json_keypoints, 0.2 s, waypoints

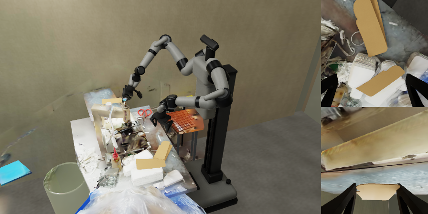R 504 -295 191, 51 -13 -85, 23 97 -2, 53. L 364 161 231, 0 0 -100, -57 82 0, 89. Camera 812 1451 1320, -27 -78 -56, -95 32 0
{"right": {"points": [442.5, -278.5, 293.4, 495.5, -330.4, 192.2, 512.0, -259.0, 190.8]}, "left": {"points": [364.5, 161.1, 351.3, 332.6, 205.6, 231.3, 395.3, 116.0, 231.3]}}

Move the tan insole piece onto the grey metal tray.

{"right": {"points": [462.3, -307.9, 293.9, 512.1, -361.0, 192.7, 532.3, -296.8, 191.4]}, "left": {"points": [364.8, 161.2, 351.4, 332.6, 205.8, 231.4, 395.8, 115.7, 231.5]}}
